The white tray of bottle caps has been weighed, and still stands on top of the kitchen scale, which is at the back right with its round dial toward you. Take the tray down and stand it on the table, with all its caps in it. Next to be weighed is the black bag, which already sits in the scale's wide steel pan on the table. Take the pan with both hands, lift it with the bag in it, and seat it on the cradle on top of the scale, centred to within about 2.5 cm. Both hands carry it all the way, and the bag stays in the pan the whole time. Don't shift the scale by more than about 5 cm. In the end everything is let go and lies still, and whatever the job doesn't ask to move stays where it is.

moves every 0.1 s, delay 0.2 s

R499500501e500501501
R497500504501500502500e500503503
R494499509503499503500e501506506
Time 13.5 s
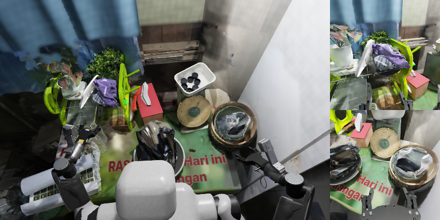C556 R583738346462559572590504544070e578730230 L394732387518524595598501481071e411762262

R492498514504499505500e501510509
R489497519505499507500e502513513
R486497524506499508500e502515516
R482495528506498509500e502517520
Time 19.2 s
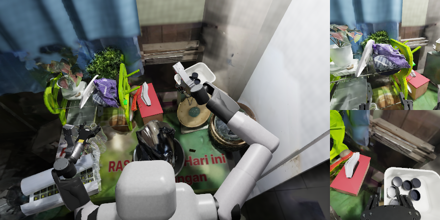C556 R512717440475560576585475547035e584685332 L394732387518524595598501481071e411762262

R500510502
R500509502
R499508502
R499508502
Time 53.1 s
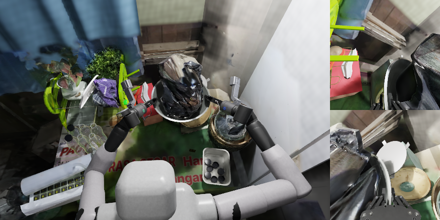C556 R546721420457552574580560505012e606700297 L479721418541552575579439498014e408736323

R501497507 L504495509
R504497510 L507496511
R505495512e495510512 L508494513501500499490
R504495512e495510512 L508494514e501488508
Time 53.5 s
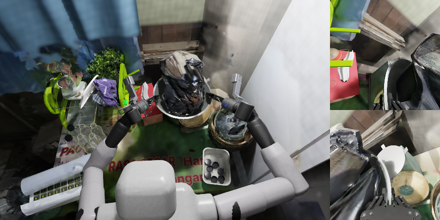C556 R549720423457552574580560504012e605701300 L481720422541552575579439498014e408732326

R504497512 L507495514e501486509
R504497512 L507494514
R504496512 L507493514
R504495512 L507493514
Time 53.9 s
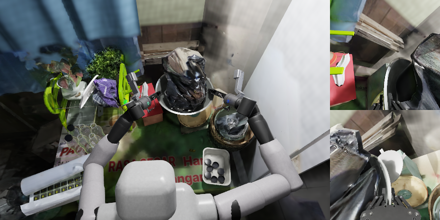C556 R552719428457552574580560504012e603704304 L484719427542551575579439498014e410728329

R501497507 L504494509
R501498507 L504495510
R503499510 L506496513
R503499512 L506496514501500499490e503488507
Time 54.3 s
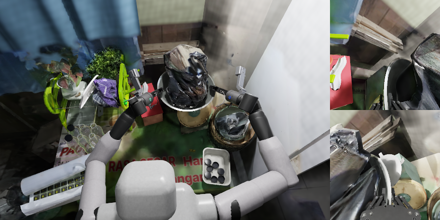C556 R554718432457551574580560504012e602705307 L486718431542551575579439497014e412725331

R503499513 L506496515e502487507
R502499513 L505495515
R503499512501500501490 L506495515
R504499512 L506495515
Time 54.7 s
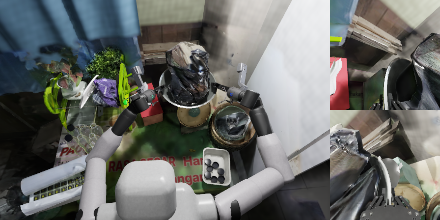C556 R557717437457551574580560504012e599706311 L489717436542550575579439497014e414721334

R504499512 L507496514
R501499508 L504496509
R500501508 L503497510
R502503511 L504499513e503488505
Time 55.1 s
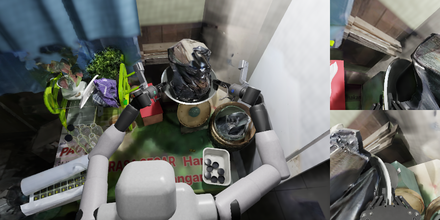C556 R559717441458551575580560505012e597706315 L491717441542550575579439497014e417718336

R503504513 L505500514501500500490e503486505
R502503513 L505499515
R502503513 L505499515
R503503512 L505499515
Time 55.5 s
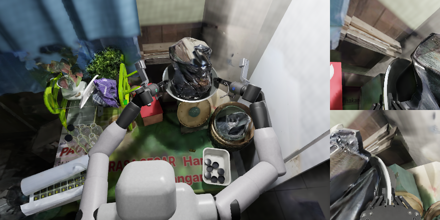C556 R561717445457550575580560505012e595706318 L493718445543550575579439496014e419715337

R502503513 L505499515
R501503511 L504499513
R500505509 L502501511
R500507508500500501490 L502503510e503489503
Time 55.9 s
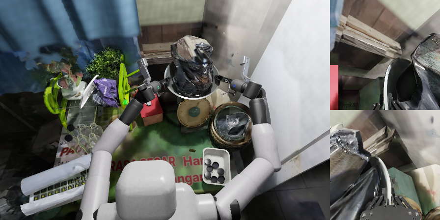C556 R563719451458550575580560505012e592705322 L496719451543550575579439496014e423711339

R500508508 L502504510e502489503
R499507508 L501502510
R499506507 L501501509
R499506507e498495504 L501502509
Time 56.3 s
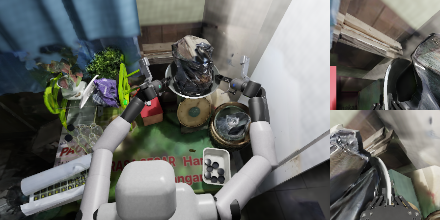C556 R564721454458550575580560504012e590705325 L497722454543550575579439496014e425708340

R499505506e498494504 L501501508
R499504505 L501500507
R498503505 L500499506
R497503503 L499499505e499492502
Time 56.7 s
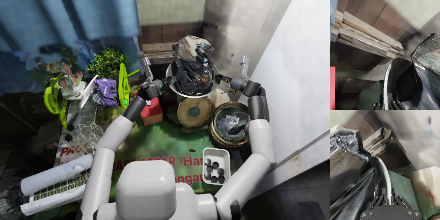C556 R565723457458550576580560504012e588703327 L498724457543550575579439496014e428706340

R498503502 L500499504e498492502
R497503503 L499498505
R496504503 L498499505501500500490
R497504502 L499500504
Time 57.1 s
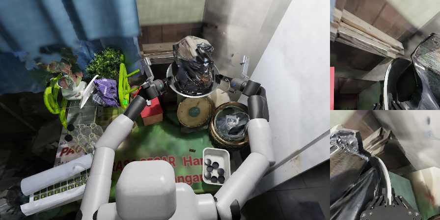C556 R566724458458550576580560504012e587703328 L499725457543550575579439496014e428704340

R498504502 L499499504
R498504502 L500499504
R498503502 L500499504
R498503502 L499499503
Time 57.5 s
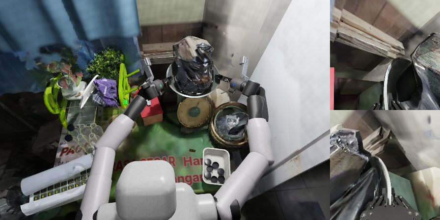C556 R566726458458550575579561504012e586703328 L498726458543550575579439495014e429704340

R497503502 L499499503
R498503502 L499499503
R498503502 L500499503e499493501
R498504502 L500500504e499493501
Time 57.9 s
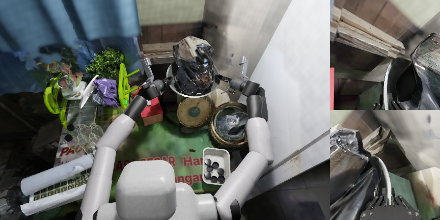C556 R566727459457550575579561505012e586703329 L499727459543550575579439495014e430703341

R497506502 L498501504
R497507502 L498502503
R497507501 L499503503
R497507500e501498499 L499503502
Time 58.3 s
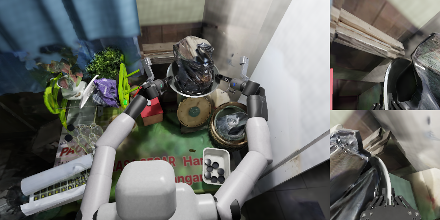C556 R566726460457549576579561505012e585703329 L499727460543549576579439494014e430702341

R497507500 L499503501
R498506499 L499502500
R497506499 L499502500
R497506499 L499502500
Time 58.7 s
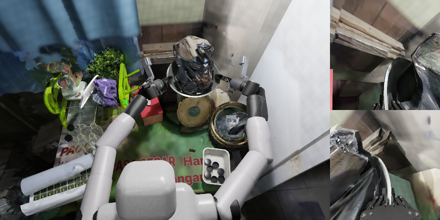C556 R566727460457549576579561505012e585702330 L499727460543549576579439494014e430702341

R497506499 L499502500
R497506499 L499502501
R497506499 L499502501
R497506499 L499502500
R497506499 L499502500
R497506499 L499502500
R497506499 L499502500
R497506499 L499502501
R497506499500500500521 L499502501500499499519
R497506499500500500521 L499502500500499499519
R497504499499500500516 L497503501500499500515
R498501500 L495505502
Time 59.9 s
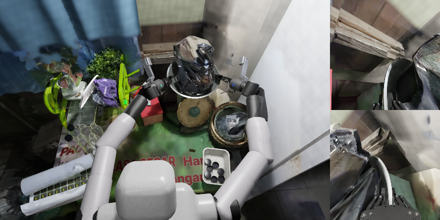C556 R566728460458549576579561505022e586702329 L500727460544548576579439494022e430702341

L495504502
L496503501
L497502501
R504496499 L494497499
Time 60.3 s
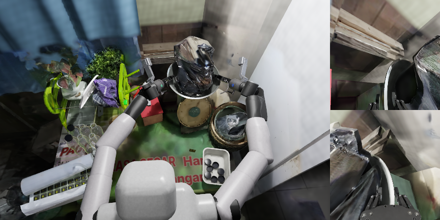C556 R565728460458550576579561505031e586703329 L500727460543548576579438494031e430702341

R507492497 L491492498
R511488496 L489487498
R514487496 L489486499
R514485497 L489485499
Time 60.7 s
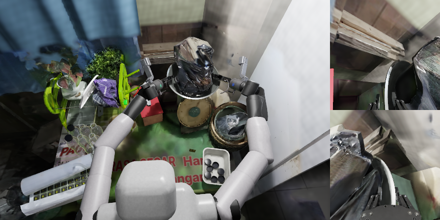C556 R566727459457550575579561505032e586702329 L498726459543549576579439495031e428702341

R515484497 L489485498
R515485496 L489485498
R512489498 L492490500
R510490496 L494489499
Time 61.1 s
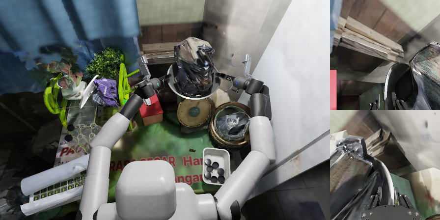C556 R569721458457550575579561505032e587700328 L494721458543549576579439495031e423702341

R510490494 L494488496e489492500
R512487492 L493484495e487492500
R511487492 L490484496
R512487492 L492485495
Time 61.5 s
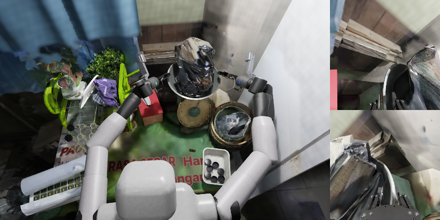C556 R571717456456550575579561505032e589698327 L492717456543549576579439495031e420700340

R511487493e508489492 L493485495
R511487493e508489492 L493484494
R512493495 L494489497
R509497497 L496494500
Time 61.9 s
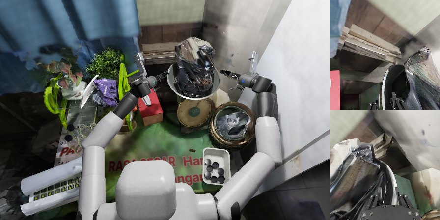C556 R573712453456549575579561505032e591696325 L490712453543549576579439495031e417699340

R506501499 L498498501
R506501499 L498498501
R506501499 L498498501
R506501499 L498498501
R505500500 L498498501
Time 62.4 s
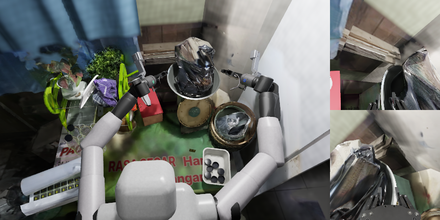C556 R573711453457549575579561505032e592695324 L490711453543549576579439495031e416699340

R503500500 L498499501
L499499500
hold
hold
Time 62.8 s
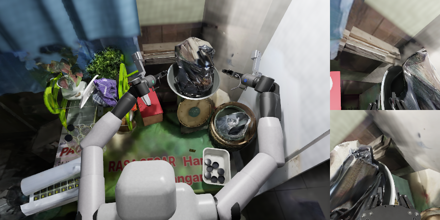C556 R575711452458550576579561504032e592695324 L489711453543549576579439495031e415699340

hold
hold
hold
hold
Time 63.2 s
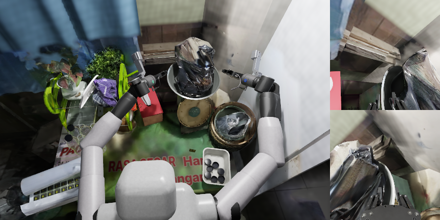C556 R575711452458550576579561504032e592695324 L489711453543549576579439495031e415699340

hold
hold
hold
hold
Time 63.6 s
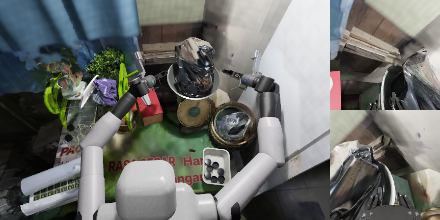C556 R575711452458550576579561504032e592695324 L489711453543549576579439495031e415699340

hold
hold
hold
hold
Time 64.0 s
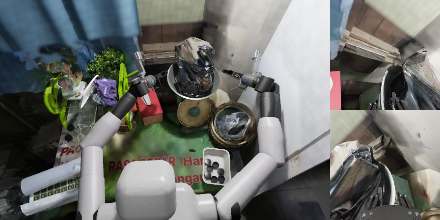C556 R575711452458550576579561504032e592695324 L489711453543549576579439495031e415699340

done
